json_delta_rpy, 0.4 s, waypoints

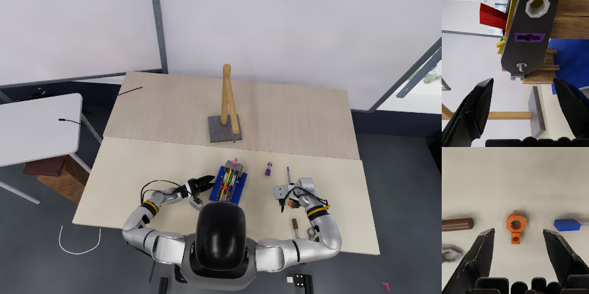R 242 -280 51, 2 -3 -100, 100 5 2, 53. L 284 46 86, 44 -90 -2, -4 0 -100, 63. Camera -91 8 1041, 49 1 -87, 7 -100 2

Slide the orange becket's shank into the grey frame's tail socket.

{"right": {"position": {"x": 0.6, "y": -6.9, "z": 1.4}, "rotation": {"roll": -0.9, "pitch": 0.7, "yaw": -1.5}, "grip": 0.63}, "left": {"position": {"x": -0.4, "y": 0.4, "z": 0.4}, "rotation": {"roll": 0.1, "pitch": 0.1, "yaw": 0.2}}}
